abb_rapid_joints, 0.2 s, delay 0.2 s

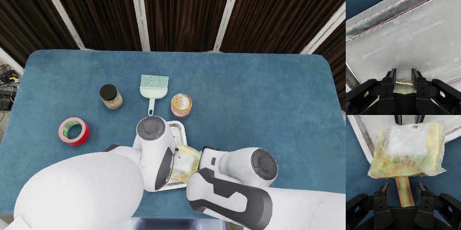R joints 115 -10 -97 -167 32 174 -136, 334 -120 46, 5 25 -97, 97 -22 -1, 46. L joints -33 15 1 -148 -26 163 -130, 377 16 23, -4 -12 -99, 98 -21 -1, 28. Camera 230 -2 849, 36 2 -93, 7 -100 1
T_ROB_R: MoveAbsJ [115.2,-9.8,-96.7,-166.7,31.8,174.4,-135.6], vmax, fine, tool0;
T_ROB_R: g_MoveTo 46.2;
T_ROB_L: MoveAbsJ [-33.2,14.9,0.7,-147.7,-26.1,163.3,-130.3], vmax, fine, tool0;
T_ROB_L: g_MoveTo 28.2;

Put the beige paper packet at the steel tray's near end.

T_ROB_R: MoveAbsJ [116.3,-8.5,-97.4,-166.1,31.6,173.4,-135.5], vmax, fine, tool0;
T_ROB_L: MoveAbsJ [-33.0,14.8,0.1,-148.6,-25.9,164.7,-130.7], vmax, fine, tool0;
T_ROB_L: g_MoveTo 28.1;
